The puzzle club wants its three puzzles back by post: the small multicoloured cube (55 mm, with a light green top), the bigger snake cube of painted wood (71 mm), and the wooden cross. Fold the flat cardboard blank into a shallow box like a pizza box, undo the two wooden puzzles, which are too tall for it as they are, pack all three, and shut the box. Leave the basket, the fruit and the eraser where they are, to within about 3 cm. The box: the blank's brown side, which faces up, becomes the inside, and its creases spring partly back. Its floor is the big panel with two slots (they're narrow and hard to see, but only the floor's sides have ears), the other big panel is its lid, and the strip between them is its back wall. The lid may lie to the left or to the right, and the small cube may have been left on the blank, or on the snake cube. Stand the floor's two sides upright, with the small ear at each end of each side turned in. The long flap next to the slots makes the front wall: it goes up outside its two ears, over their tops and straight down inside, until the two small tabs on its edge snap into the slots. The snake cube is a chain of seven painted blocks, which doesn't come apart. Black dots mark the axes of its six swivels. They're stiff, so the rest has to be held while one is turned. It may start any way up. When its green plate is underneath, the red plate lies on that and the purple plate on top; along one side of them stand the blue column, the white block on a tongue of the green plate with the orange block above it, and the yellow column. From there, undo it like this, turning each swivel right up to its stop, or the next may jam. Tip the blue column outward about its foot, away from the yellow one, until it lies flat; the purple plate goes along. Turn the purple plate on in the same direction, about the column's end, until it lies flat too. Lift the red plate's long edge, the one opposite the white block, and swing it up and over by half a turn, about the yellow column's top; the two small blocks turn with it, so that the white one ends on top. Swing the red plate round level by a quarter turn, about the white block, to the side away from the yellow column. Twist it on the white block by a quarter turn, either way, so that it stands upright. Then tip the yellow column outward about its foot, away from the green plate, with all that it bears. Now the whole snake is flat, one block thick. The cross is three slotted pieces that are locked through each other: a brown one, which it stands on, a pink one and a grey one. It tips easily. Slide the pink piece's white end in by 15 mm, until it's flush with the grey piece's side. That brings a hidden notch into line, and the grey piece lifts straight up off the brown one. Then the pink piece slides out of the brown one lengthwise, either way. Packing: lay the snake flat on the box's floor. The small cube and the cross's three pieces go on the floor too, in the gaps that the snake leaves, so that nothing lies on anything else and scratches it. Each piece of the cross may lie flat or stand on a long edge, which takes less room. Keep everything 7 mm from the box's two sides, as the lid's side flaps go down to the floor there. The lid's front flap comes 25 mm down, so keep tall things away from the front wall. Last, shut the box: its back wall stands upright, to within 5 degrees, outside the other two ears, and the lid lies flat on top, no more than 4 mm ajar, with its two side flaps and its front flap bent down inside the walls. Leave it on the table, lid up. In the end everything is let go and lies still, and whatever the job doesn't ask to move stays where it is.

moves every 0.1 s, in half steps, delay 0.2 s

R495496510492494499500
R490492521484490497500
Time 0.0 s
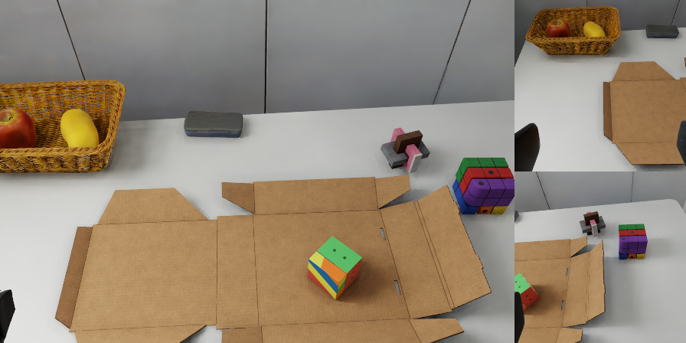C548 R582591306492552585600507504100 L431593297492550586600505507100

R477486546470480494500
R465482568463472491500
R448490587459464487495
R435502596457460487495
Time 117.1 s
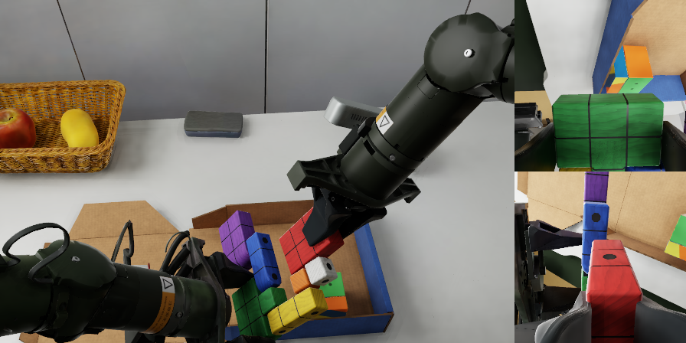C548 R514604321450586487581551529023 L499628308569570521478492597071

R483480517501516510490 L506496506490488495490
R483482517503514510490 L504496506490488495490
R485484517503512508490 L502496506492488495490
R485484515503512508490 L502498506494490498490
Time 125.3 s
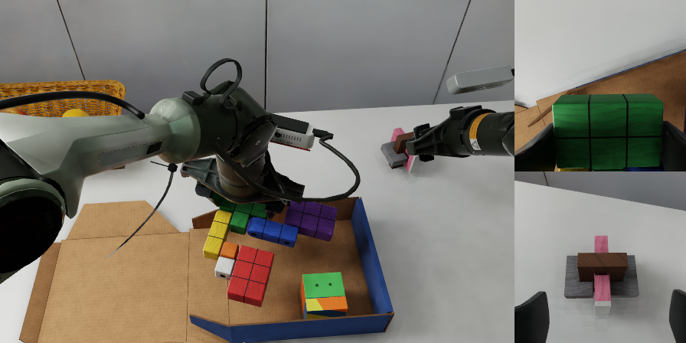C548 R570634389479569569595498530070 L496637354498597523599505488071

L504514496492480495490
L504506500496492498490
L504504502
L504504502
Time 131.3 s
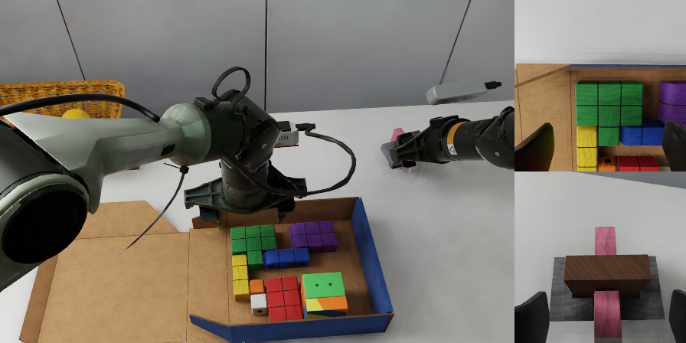C548 R568647397478571566595501531070 L496639353499598519600499509078

R495488512504498500493 L506490494
R495488512 L508490495
R495488510 L508488495
R495492508 L506490494
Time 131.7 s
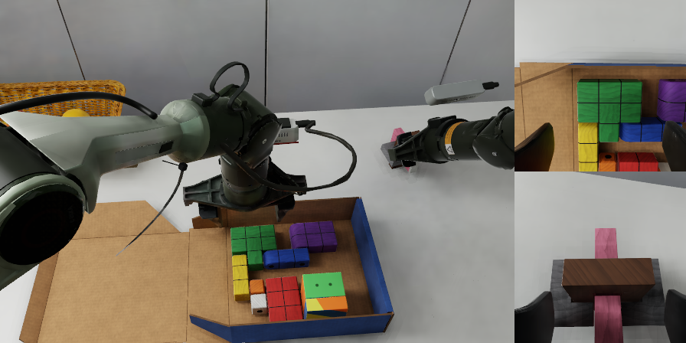C548 R568647398478571567595500531064 L496639353499598519600499509078

R496494504 L504494496
R498496502502500500475 L502496498
R498498502500500500475
R500498500500500500488
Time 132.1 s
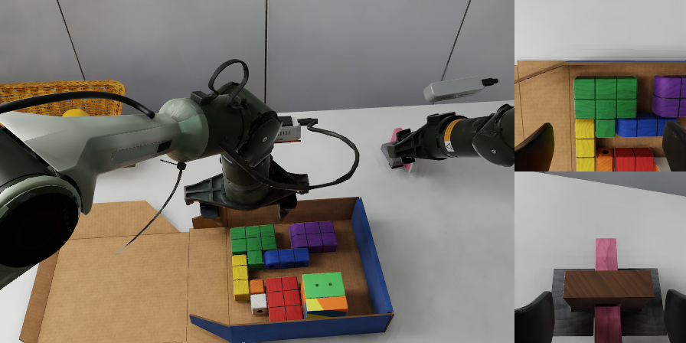C548 R567646399477570567595500532051 L497638352500598519600498508078

hold
hold
R502500500500500500495
R502500500500500500485
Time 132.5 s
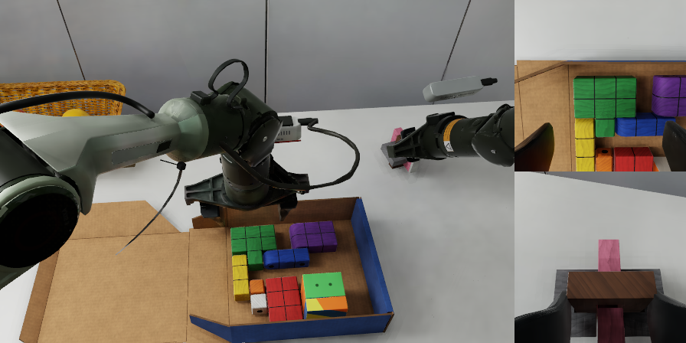C548 R567646399477570567595500532044 L497638352500598519600498508078

hold
hold
hold
hold
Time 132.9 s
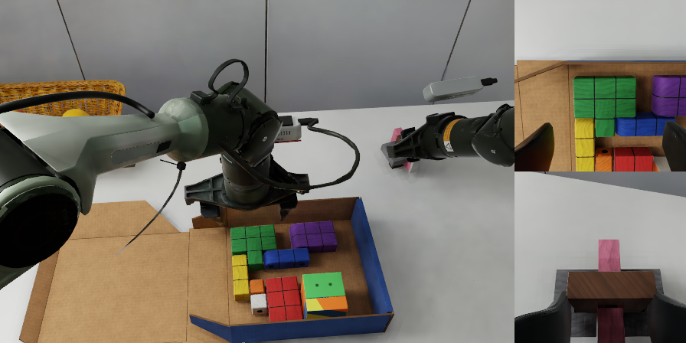C548 R567646399477570567595500532044 L497638352500598519600498508078

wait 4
R498486500
R498474500
R461450489508490499490
R421428480514480499490
R365420455526464498490 L507498486493496487494
R328422432532454498490 L512492471484492475494
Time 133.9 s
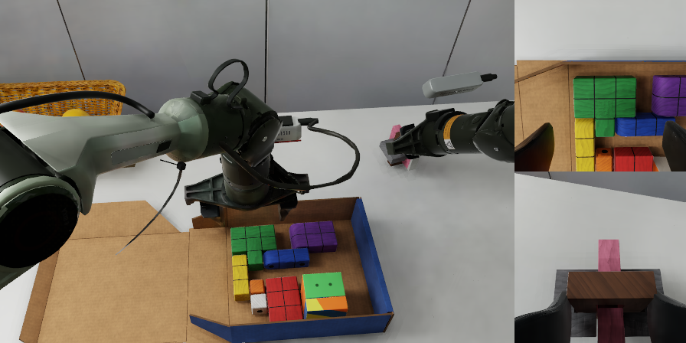C548 R562640398474568568593499536044 L497638352500598519600498508078

R325424416538452495490 L524478446471482450484
R340422411543456493490 L531464434463472429487
R372424409545466487490 L538434450470464414481
R394426406545472483490 L544408471478458408486
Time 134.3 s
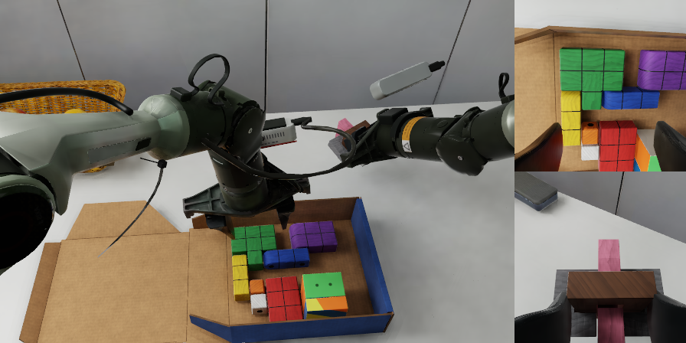C548 R533628385456557570580489559044 L500634343521598505596478518060

R426436405544478477490 L539390511490448409487
R449444404544482473490 L533382538498442412493
R477458404540488467490 L514408553503444432500
R497468406539492461490 L498436556503450452500
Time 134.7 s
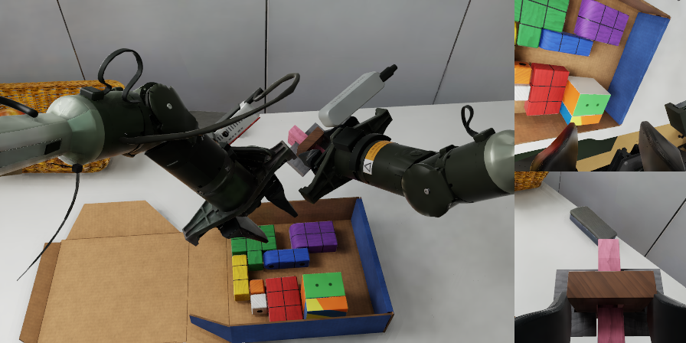C548 R518619370450546573567468567044 L507621339561579505571443541042

R522480409535496452490 L491470539502468476500
R540490411534498448490 L490490525501484490500
R547498431525500452490 L491500513500492498500
R548502447519502459490 L491502507
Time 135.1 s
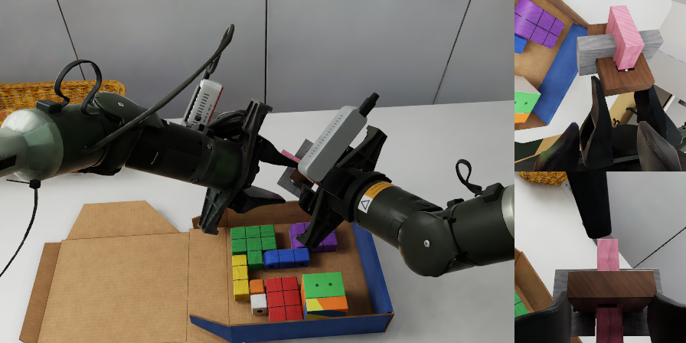C548 R515615353454542578552441562044 L509610345577560523541427554040

R534500472510502477490 L491504507
R521498489505502488490 L493504508
R510498497 L493504508
R508498499 L496502506
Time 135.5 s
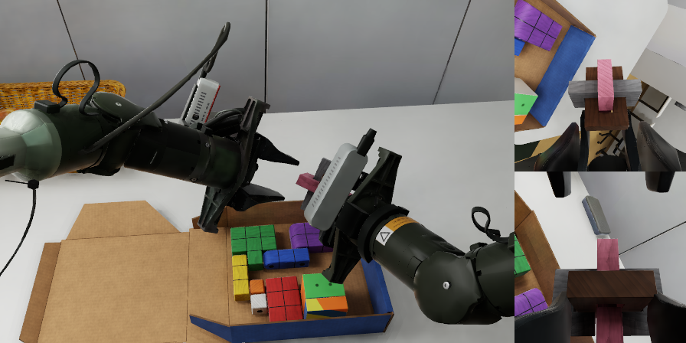C548 R521615345461543582537426556044 L508610346577560524540427555040

R506498498 L498502504
R506498498
R506498498
R504498498
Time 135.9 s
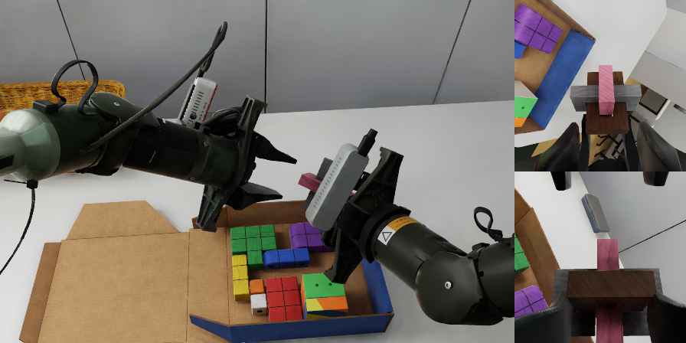C548 R521615345462543582537426556044 L507610347576560525540427555040

hold
hold
hold
hold
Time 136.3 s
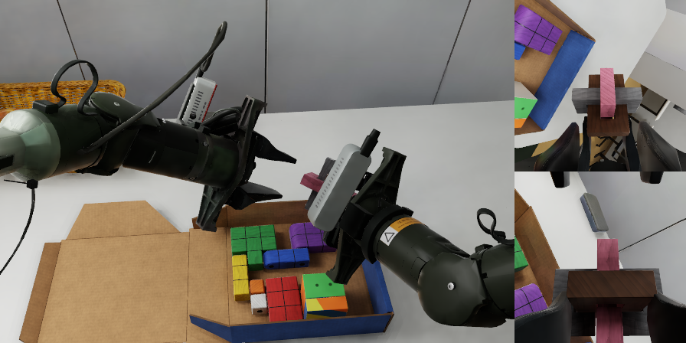C548 R522615345462542582537426556044 L507610347576560525540427555040

R490500499500500502490 L502504502
R482498499500498504490 L506508506
R468496496498496506490 L509518511498496502500
R458494497497494508490 L513530515498494504500
R460496497495494508490 L513526513500496506500
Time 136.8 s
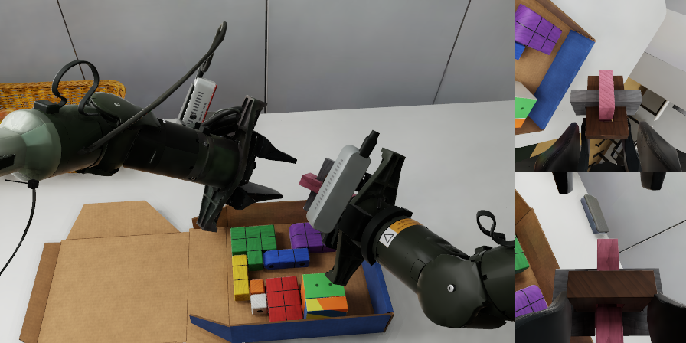C548 R520614344461542582537426556044 L508611347576560525539427556040

R468502498496494506490 L513518509
R476506496496494502490 L512506505
R482508497 L510502501
R484508497 L508500501
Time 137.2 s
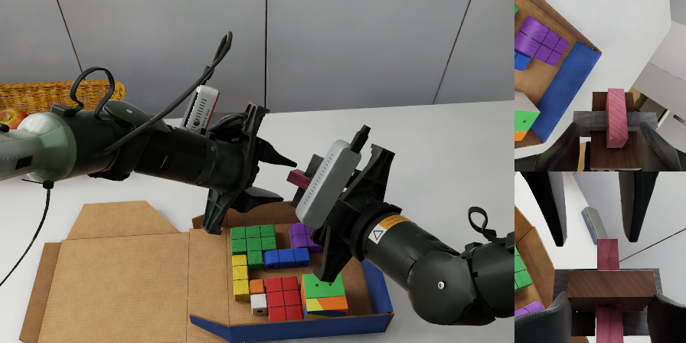C548 R517613344459541581539427556044 L508615349574562527539429558040

R486506497 L508500501
R486506499 L508500501
R486506499 L508498501
R490506499 L506498500
R494504500 L504500500
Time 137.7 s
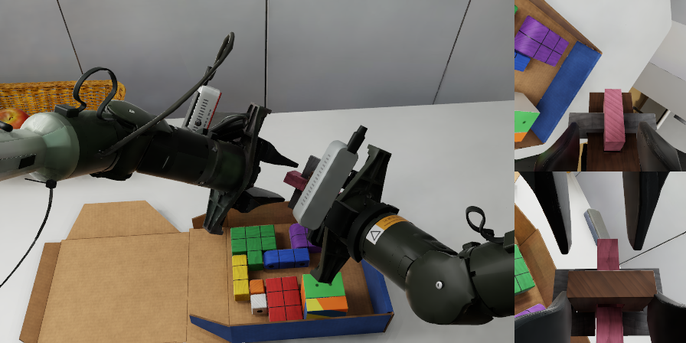C548 R515613344457541580538428557044 L509615350574562527539429558040

hold
hold
hold
hold
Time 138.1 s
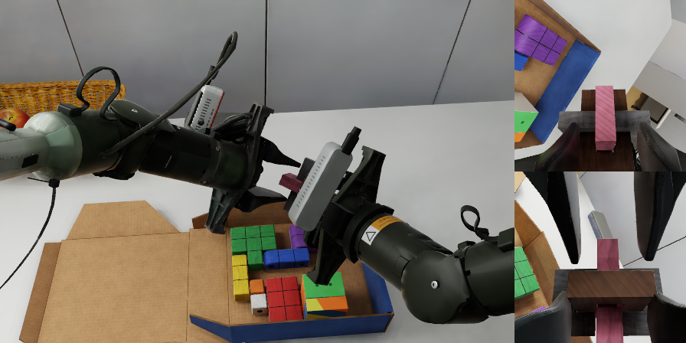C548 R515613344457542580538428558044 L509615350574562527540428558040

L502500496500500500494
L505500492502500500494
L502500494500500500475
L500500496500500500477
L498500496498498498489
L498502496
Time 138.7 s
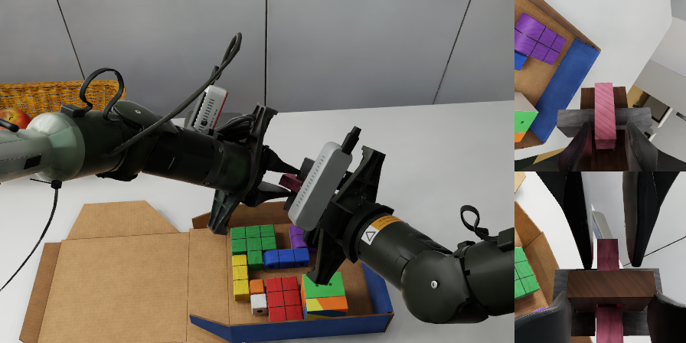C548 R515613344457542580538428558044 L510615349574562527540428556014

L498502496
hold
L498498498500500500486
L498498498500500500486
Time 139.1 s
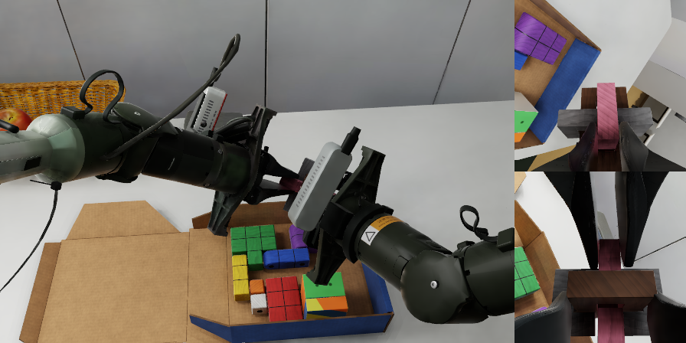C548 R515614344457542580538428558044 L510615349574562527539428557014

L498498498500500500487
L500498500500500500487
L500498500500500500487
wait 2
R508500497
R515502493
R521502489
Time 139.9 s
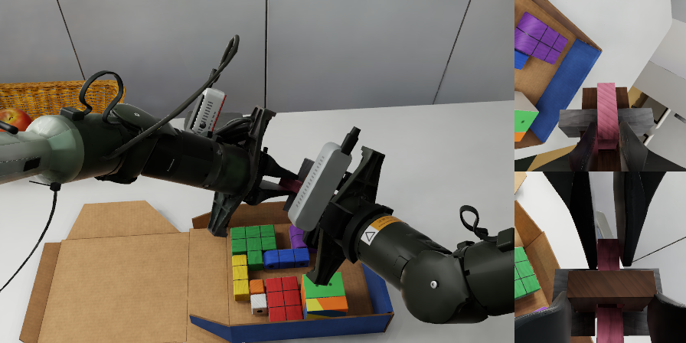C548 R515614344457542580538428558044 L510615349574562527539428558014

R525502488
R521500491
R512500495
R508498497
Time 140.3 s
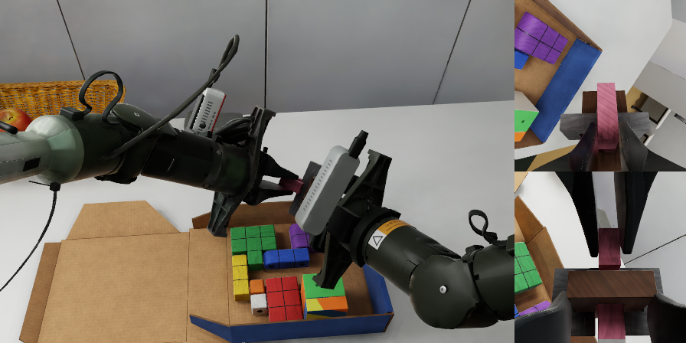C548 R517614343457542580538428559044 L510615349574562527539428558014

R508498497
R508498497
R508498499
R504500498
hold
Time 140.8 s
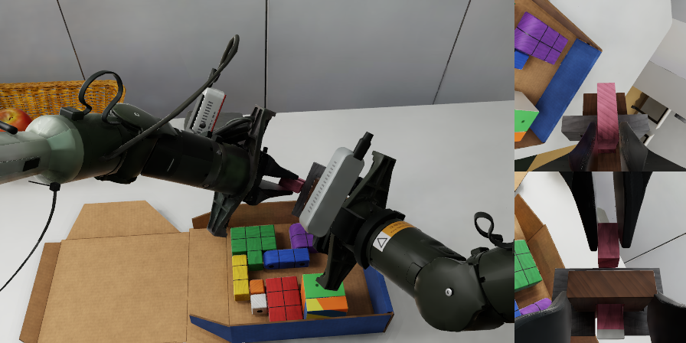C548 R518614342457542580538428559044 L510615349574562527539428558014

hold
hold
hold
R500500500500502500540
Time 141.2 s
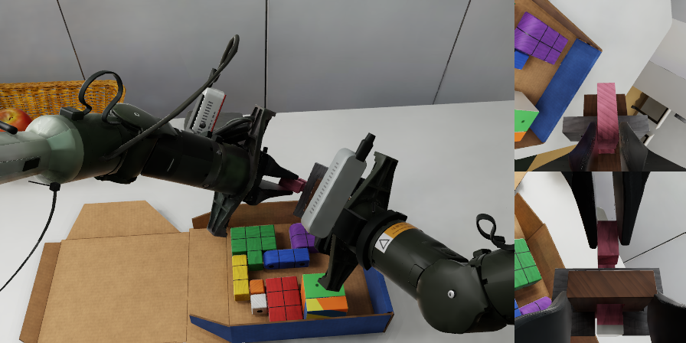C548 R518614342457542580538428558044 L510615349574562527539428558014

R500500500500500500540
R500500500500500500539
R502502500498500500519
R502502500498500500506
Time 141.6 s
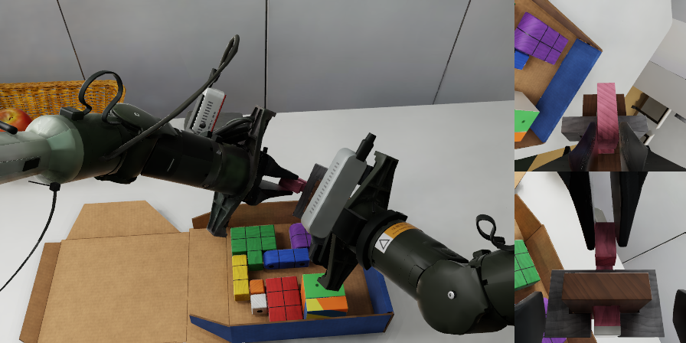C548 R518614342457541580538428558088 L510615349574562527540428558014

hold
R500504498
R500504498
hold
hold
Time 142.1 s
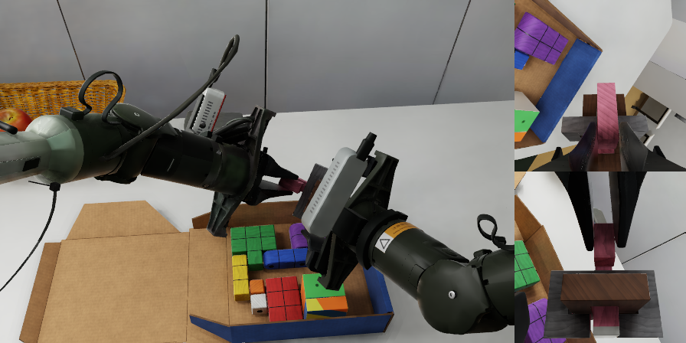C548 R518614342457541580538428558094 L510615349574562527540428558014

hold
hold
R498494498504498502500 L498492496500504498490
R494490494506496506500 L495486490498510494490
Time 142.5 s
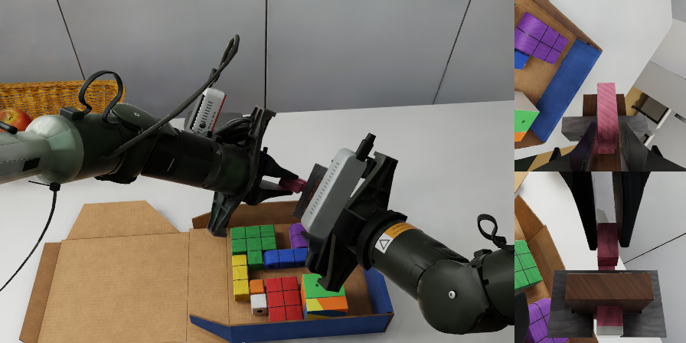C548 R518614342456542580538428558094 L510615349574562527540428558014

R491478487511492511500 L491474481497516490490
R489468483515488515500 L488466477497520488490
R490460477517486515500 L490462473497522486490
R490460473517484515500 L492460469495522488490
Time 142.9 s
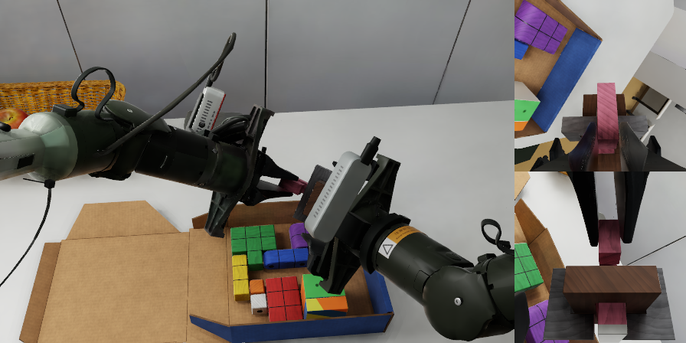C548 R518613341453539579538428558094 L509613347577560521540428557014

R490460471517484515500 L492462465495520488490
R492460471515484515500 L490462465495518488490
R492460469515484515500 L488464465495518488490
R490460469515482515500 L488466467495518488490
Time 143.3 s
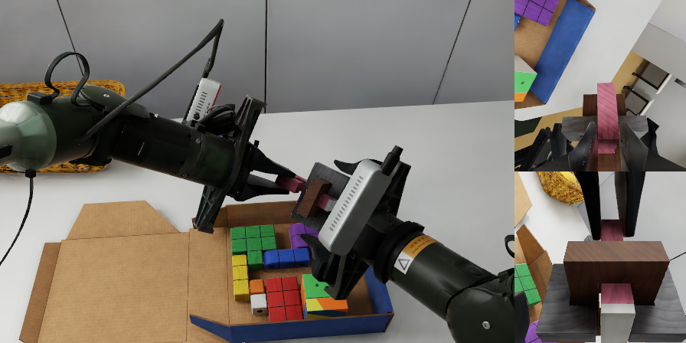C548 R517607336443528578539426555094 L508606341584553510541426554014

R490466471513484513500 L490470471495516490490
R492470475511486511500 L492476475497512492490
R493478485507492509500 L493484483498508494490
R495486492504496506500 L495492492
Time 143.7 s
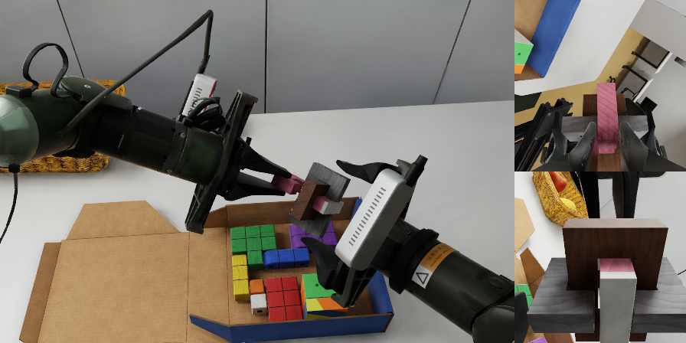C548 R516603332436520574539425554094 L507601337587548501541426553014

R494490496 L496496496
R496492496 L496498498
R496492498 L496498500
R496492498
